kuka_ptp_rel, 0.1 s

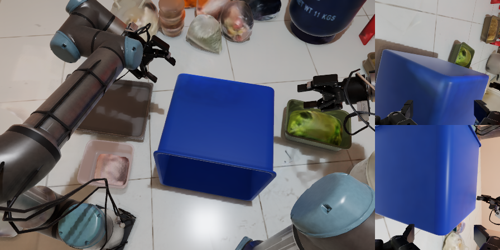R joints 67 -77 84 -58 -43 -48, 539 -176 341, -11 84 -53, -8 52 85, 87. L joints 91 -87 102 -103 -141 -200, 494 243 331, 0 -78 -63, 38 -58 72, 88. Camera 7 9 1016, 43 14 -89, 33 -94 1

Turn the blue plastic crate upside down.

R: PTP_REL {A1 1.71, A2 4.62, A3 -5.14, A4 3.31, A5 -1.54, A6 3.78}
L: PTP_REL {A1 -0.56, A2 3.90, A3 -2.77, A4 5.61, A5 -0.58, A6 1.44}
